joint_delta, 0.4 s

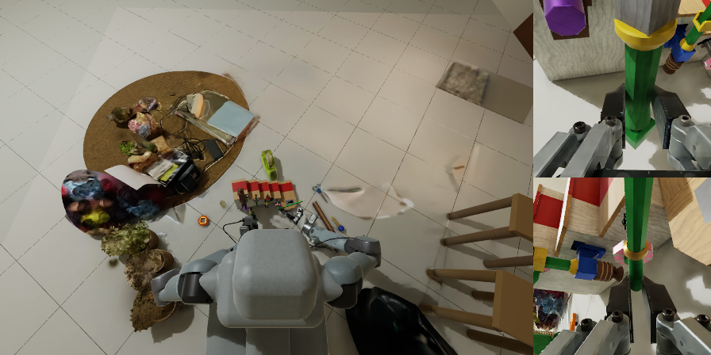R joints -39 51 -60 62 117 12 -37, 411 -89 70, 60 72 -35, 9 -50 -86, 10. L joints 70 -52 28 -108 -50 -1 -49, 347 85 150, 76 -12 -64, -3 -99 15, 20. Camera 27 25 1453, 41 -1 -91, 0 -100 2

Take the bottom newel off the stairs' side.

R500503500498500499498490 L500500500500500500500480
